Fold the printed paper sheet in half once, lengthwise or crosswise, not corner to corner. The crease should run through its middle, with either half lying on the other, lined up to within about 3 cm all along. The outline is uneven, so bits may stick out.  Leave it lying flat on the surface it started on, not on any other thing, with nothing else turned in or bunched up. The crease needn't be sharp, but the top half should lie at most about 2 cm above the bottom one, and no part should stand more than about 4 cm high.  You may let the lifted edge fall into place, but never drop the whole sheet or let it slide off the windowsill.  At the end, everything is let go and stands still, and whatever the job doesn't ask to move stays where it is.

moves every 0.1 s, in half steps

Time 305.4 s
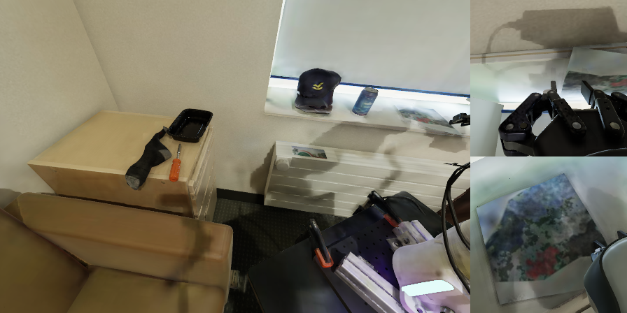C542 R762608436519569570403500526045e656523335

R504516506
R503514505
R503516505
R503516505
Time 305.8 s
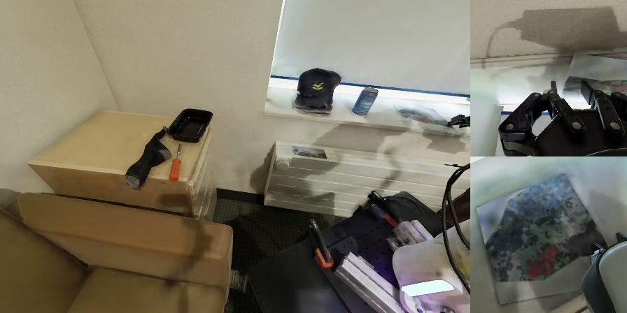C542 R762610437519568570403500526045e657525334

R503514505
R503518503
R501524503
R499524502
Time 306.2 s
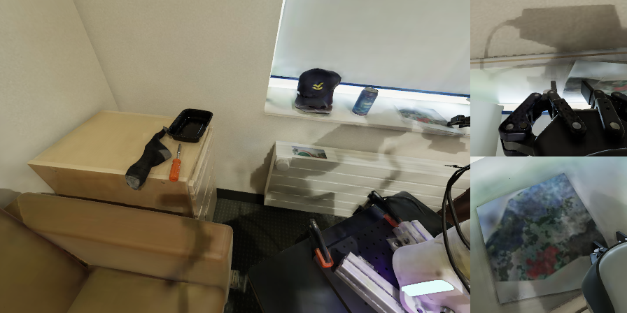C542 R762611437519568571404500526045e657527334

R498530499
R498536499
R497538497
R500500500500500500500
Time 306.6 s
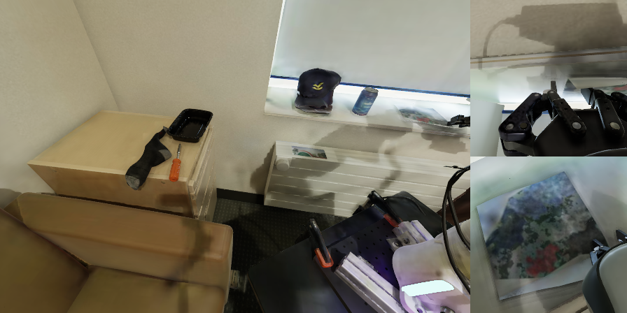C542 R763611438520567572404500527045e657529333

R500500500
hold
hold
R496502501498500499460
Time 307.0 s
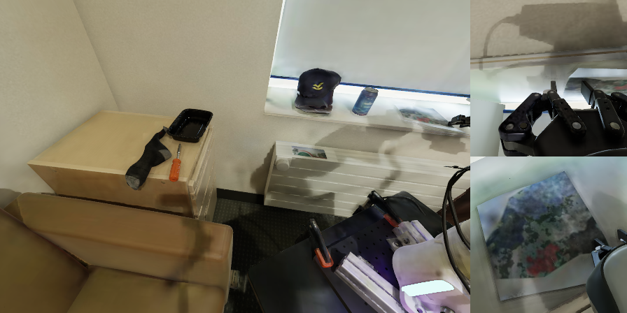C542 R763610438520566572404499527044e658529333

R495504503498498499460
R496502501498498499460
R496504499498500499467
R497506497498500499476
